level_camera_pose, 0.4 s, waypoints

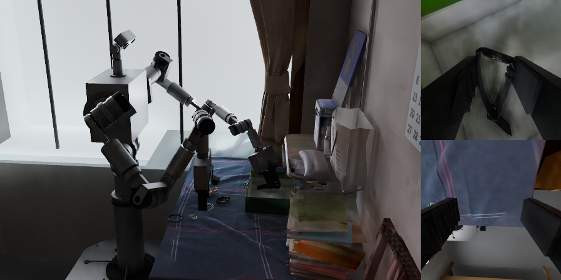R -22 709 1345, 2 100 4, -9 4 -100, 72. L 287 874 1816, 40 87 -30, -59 0 -81, 37. Camera 921, 0 34 94, 100 0 0
R495677586502600504491504400072 L572718704540587470441500419037

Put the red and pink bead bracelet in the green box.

R494678587502600504491504400072 L570714704540587470440500420052
